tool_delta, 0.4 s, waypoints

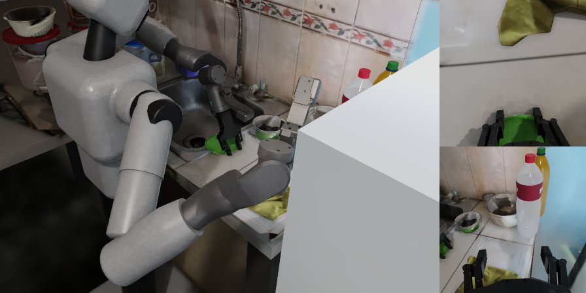R 195 483 741, 42 27 86, 89 2 -45, 72. L 48 776 1068, 29 91 -31, -73 0 -68, 39. Camera 949, 0 58 81, 100 0 0

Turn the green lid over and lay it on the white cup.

L494499497499500500501
